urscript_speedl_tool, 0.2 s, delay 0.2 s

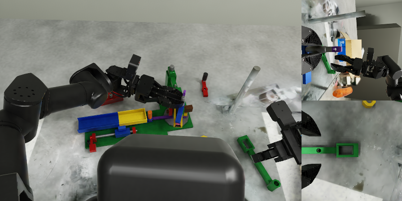R 379 767 324, -8 97 24, 95 0 32, 55. L 101 664 479, 95 16 -28, -28 0 -96, 14. Camera 833, 0 81 59, 100 0 0

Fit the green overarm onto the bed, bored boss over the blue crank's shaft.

speedl(in_tool([0.000, 0.000, 0.000, 0.00, 0.00, 0.00]), a=5) # right
rq_move(119) # right
speedl(in_tool([-0.028, -0.001, 0.005, 0.00, 0.00, 0.00]), a=5) # left
rq_move(255) # left
